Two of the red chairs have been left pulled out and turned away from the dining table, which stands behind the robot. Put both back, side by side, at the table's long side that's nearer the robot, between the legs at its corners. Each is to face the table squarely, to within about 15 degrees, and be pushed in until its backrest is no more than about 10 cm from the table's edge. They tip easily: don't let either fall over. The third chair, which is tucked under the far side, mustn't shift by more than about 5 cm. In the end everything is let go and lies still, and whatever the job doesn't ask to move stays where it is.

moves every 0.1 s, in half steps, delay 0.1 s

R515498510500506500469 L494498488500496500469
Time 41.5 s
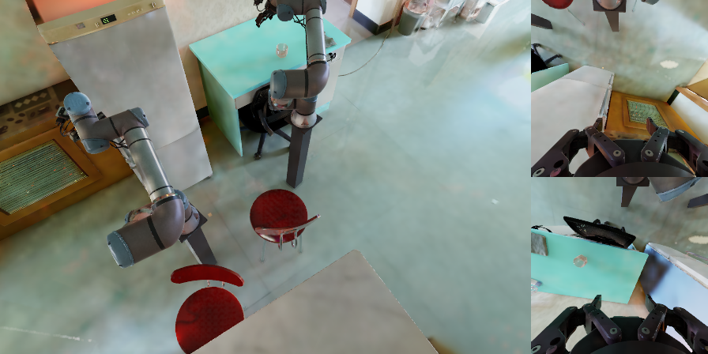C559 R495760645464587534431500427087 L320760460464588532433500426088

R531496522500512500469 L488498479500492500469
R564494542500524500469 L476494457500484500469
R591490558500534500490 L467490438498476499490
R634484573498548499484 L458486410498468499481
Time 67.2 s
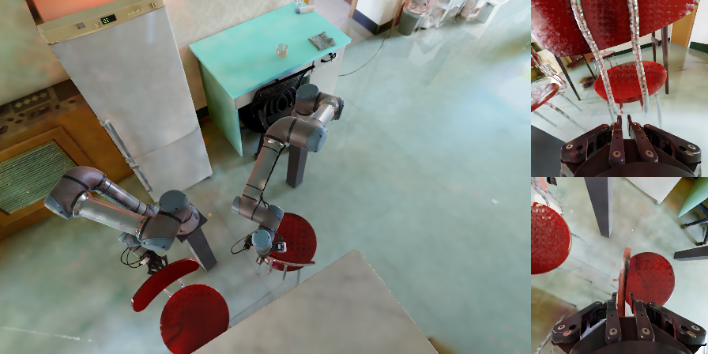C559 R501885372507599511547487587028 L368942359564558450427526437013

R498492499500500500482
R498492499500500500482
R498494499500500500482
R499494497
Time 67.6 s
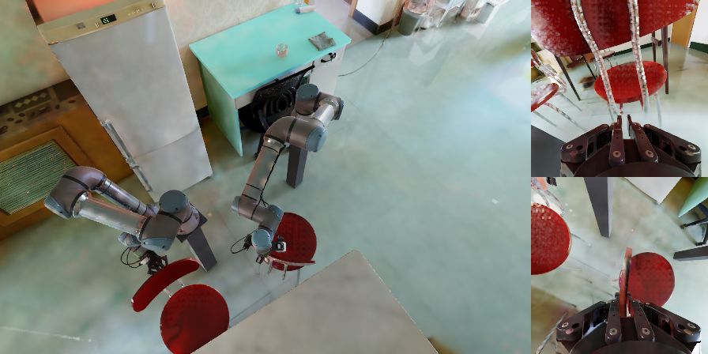C559 R501885372507599511547487587017 L368942359564558450427526437013

R498494496
R498496496
R498496496
R498498496
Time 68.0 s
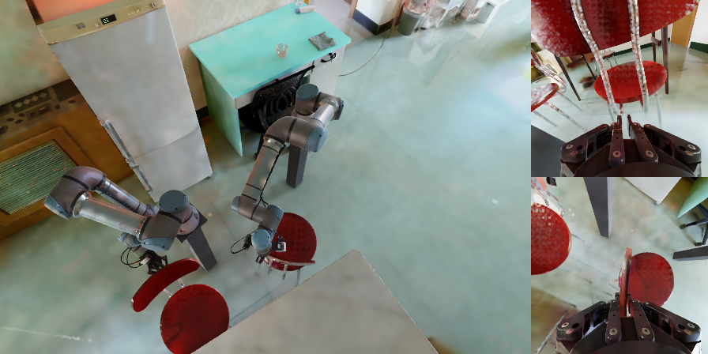C559 R501885372507599512547486587017 L368942359564558450427526437013

hold
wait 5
R503496509
R506488519
R500488507
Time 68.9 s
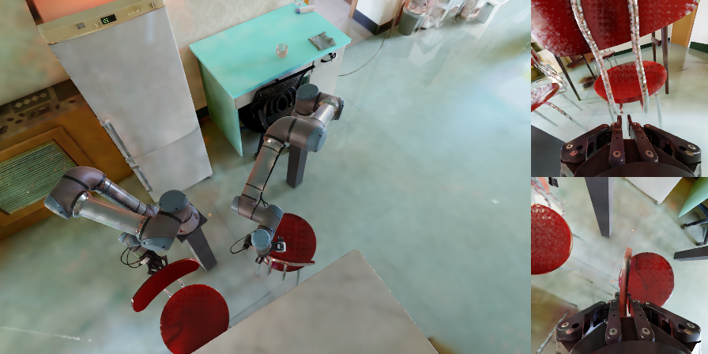C559 R500884371507599511547487587017 L368942359564558450427526437013

R493488495500502500490
R482492480500506500490
R471494472500510500490
R458502473500518500490
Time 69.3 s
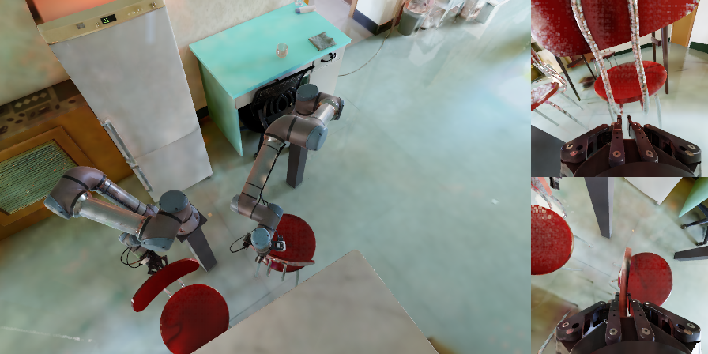C559 R500882372506599510548488587017 L368942359564558450427526437013

R452508479503522499490
R438506488501528498490
R428506499501532498490
R420506513501534498490
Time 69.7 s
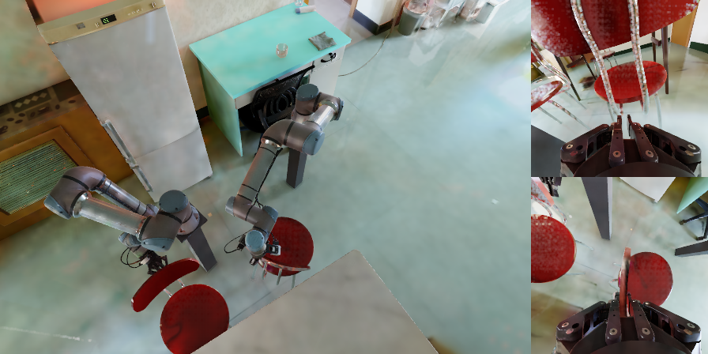C559 R494882368507599510554488583017 L368942359564558450427526437013

R414506526501536498490
R413506537501536498490
R414506547501538498490
R417504557501538498490
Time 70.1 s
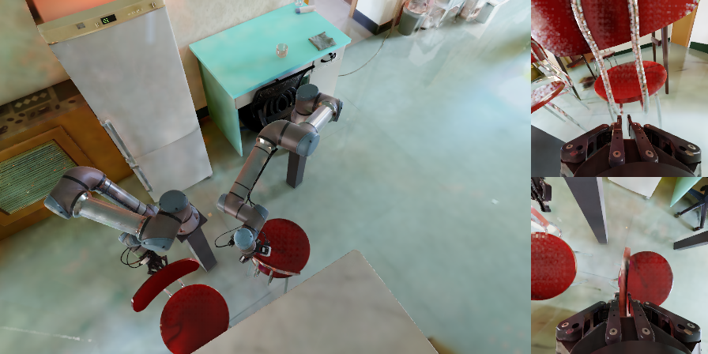C559 R484882369508599509565488575017 L368942359564558450427526437013

R420500564501538498490
R422496567500538500490
R424496571500538500490
R429498575500538500490
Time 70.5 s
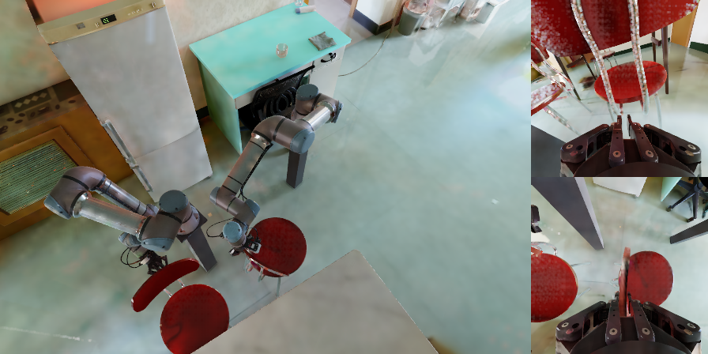C559 R473882377510599507577487562017 L368942359564558450427526437013

R431498579500538500490
R434498581500538500490
R438496583500538500490
R441496586501538498490
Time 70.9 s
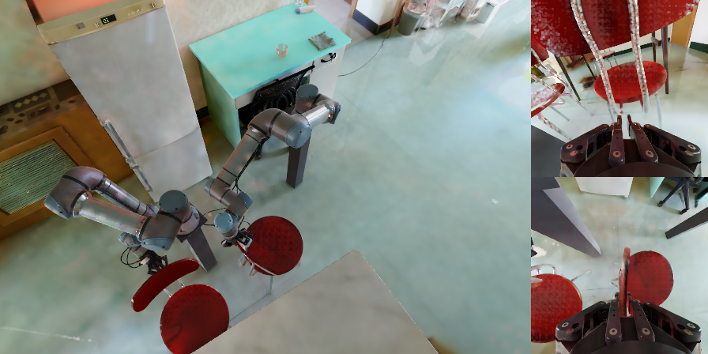C559 R465882385511599506585488551017 L368942359564558450427526437013

R444496588501538498490
R449498591501538498490
R452498593500538500490
R456500596500538500490
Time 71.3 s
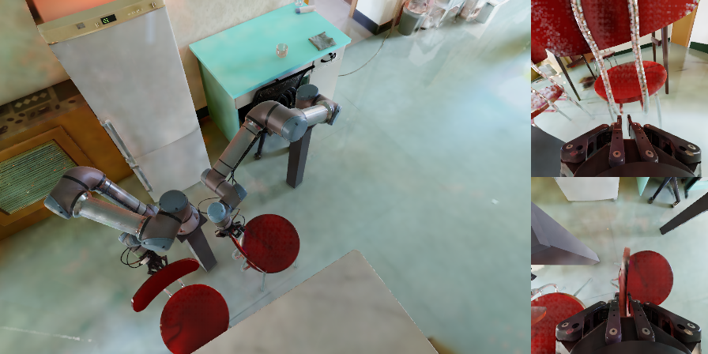C559 R457882396512599504593487535017 L368942359564558450427526437013

R460500596500538500490
R463500599500538500490
R466500598500538500490
R471500602500538500490
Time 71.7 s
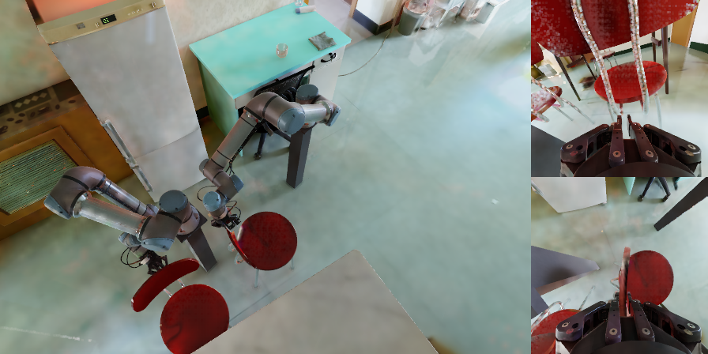C559 R452882408512599502597488520017 L368942359564558450427526437013

R474500601500538500490
R479500604501538498490
R482500604501538498490
R488500606501538498490
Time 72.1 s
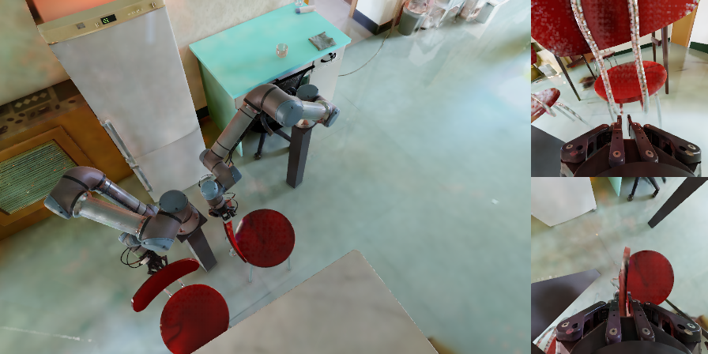C559 R448882420512599500599488505018 L368942359564558450427526437013

R490500605501538498490
R495500606500538500490
R499500607500538500490
R504500600500536500490
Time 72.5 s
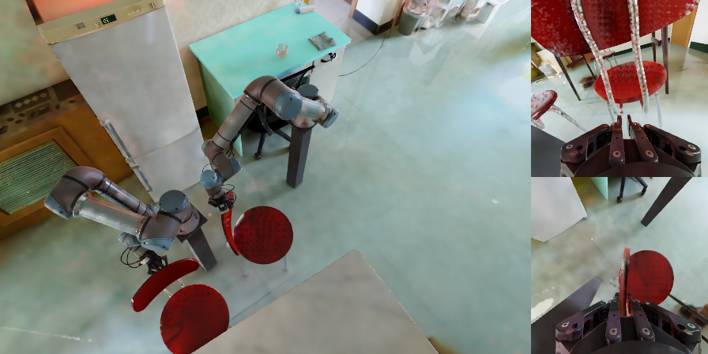C559 R447881430512599498599487491017 L368942359564558450427526437013

R507500595500534500490
R507500581501528498490
R508502566501524498490
R507502546501516498490
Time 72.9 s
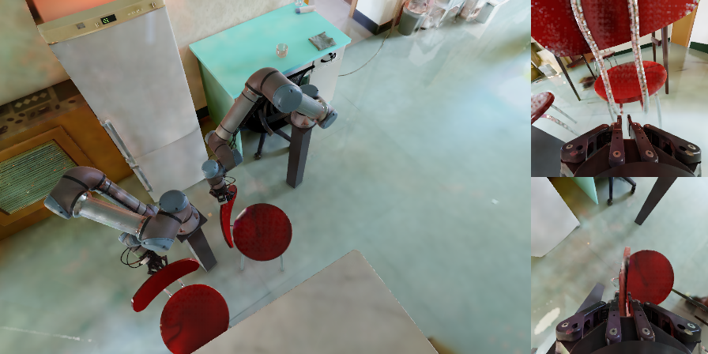C559 R447881442512599497596488477018 L368942359564558450427526437013

R507502529501510498490
R505502518
R505502511
R503502507
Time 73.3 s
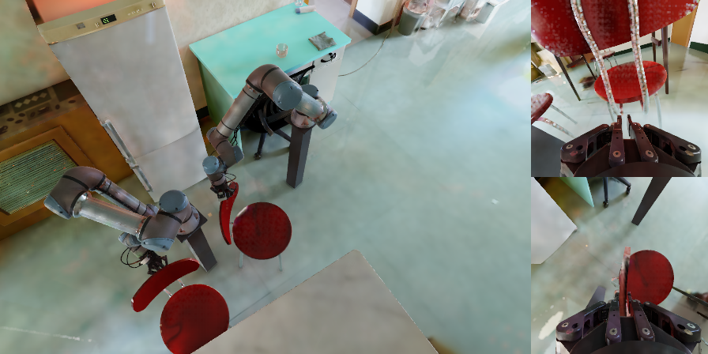C559 R447881447512599496595487470018 L368942359564558450427526437013

R504502505
R503502502
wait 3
R504502512500504500490 L502514497
R507502525500508500490 L502528494
R510502546500516500490 L505554489
R513500562500522500490 L507574483500502500500
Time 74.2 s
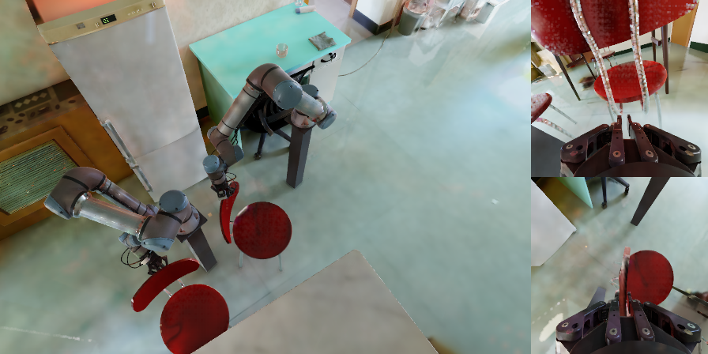C559 R448881449512599496594487469018 L368943359564558450427526437013

R518500576499528502490 L512588476
R520498584499534502490 L516598470
R523498589499536502490 L526584459
R527498591499536502490 L534570451
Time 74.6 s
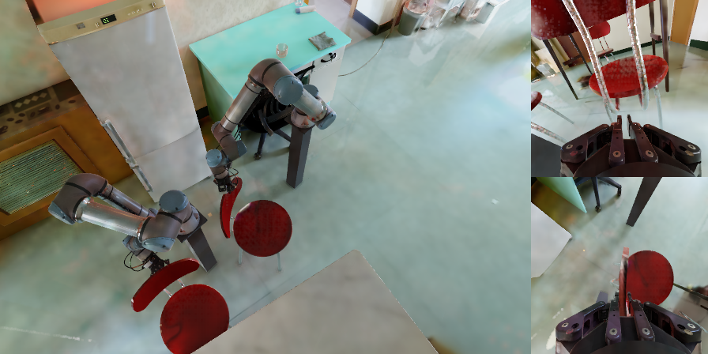C559 R450882456512599495591487460018 L369951357564558449426526438013

R533498593499538502490 L539550447500502500525
R536498593499538502490 L539534447500502500525
R541498592499538502490 L536520452500502500525
R542498590499538502490 L534512455500500500525
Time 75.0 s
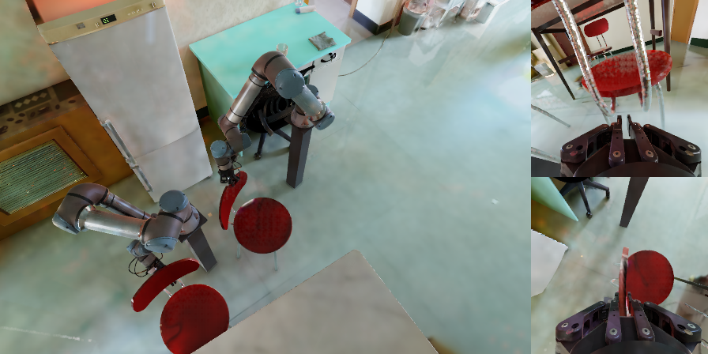C559 R454882469511599493583487445018 L373960350563558449426526438019

R546498588500538500490 L533506460500500500513
R550498586500536500490 L532502461
R554498584500536500490 L537500460
R558498581499536502490 L541500458
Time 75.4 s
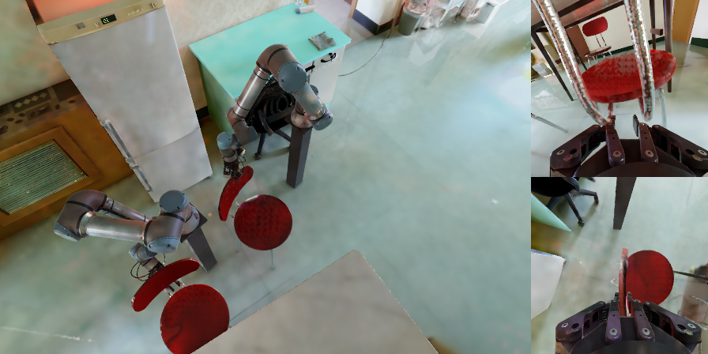C559 R460881479510599491573487433018 L377961345563559449426526438038

R562498579499538502490 L547500453500502500500
R563498578499538502490 L555498445
R567498576499538502490 L562498438500504500500
R569498572500538500490 L569498431
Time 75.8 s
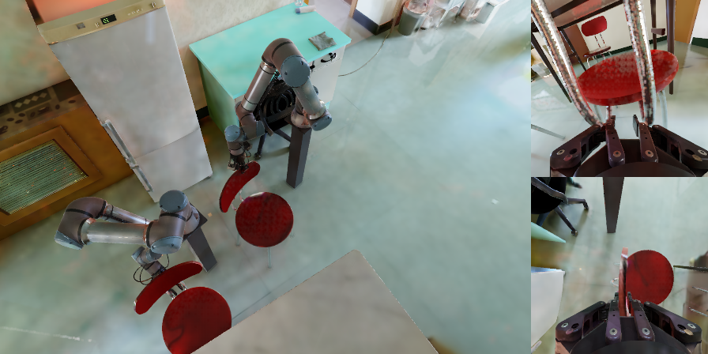C559 R468881489508599490562487423019 L382961340562559449425526439038

R573500570500538500490 L574498425499504497500
R575500567500538500490 L576498421
R579500562502538501490 L577498420499504497500
R581500559501538503490 L577498420
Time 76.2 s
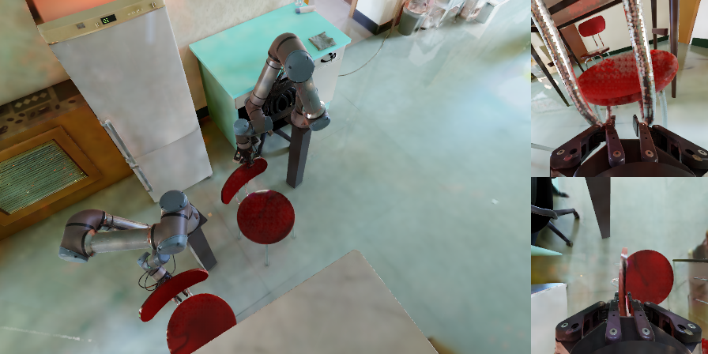C559 R477881498507599489549487414019 L390961331562559448424526440038

R583500555501538503490 L576498419500504500500
R585500554499536502490 L576498419
R585498549499536502490 L574498418500504500500
R587498546500536500490 L576498419
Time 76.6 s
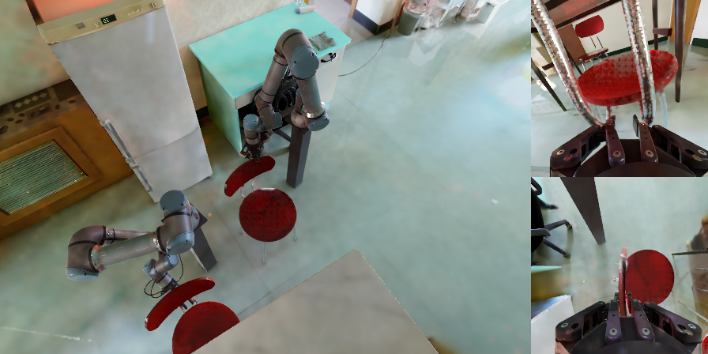C559 R487881505504599488535488407019 L399961322561559447424526441038

R581500541500534500490 L574498418498504499500
R575502540500532500490 L575498416
R551506538500524500490 L575498416498504499500
R529510535500516500490 L575498416
